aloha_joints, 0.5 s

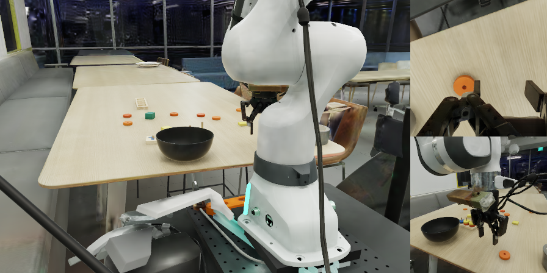R joints -11 -7 -11 -163 -3 157 1, 346 -129 59, 1 0 -100, 34 94 0, 57. Camera -524 331 359, 91 -29 -31, -30 -95 0
[-0.188, -0.125, -0.190, -2.841, -0.053, 2.748, 0.013, 0.68]

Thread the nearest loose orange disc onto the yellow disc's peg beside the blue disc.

[-0.220, -0.036, -0.254, -2.760, -0.012, 2.748, -0.142, 0.68]
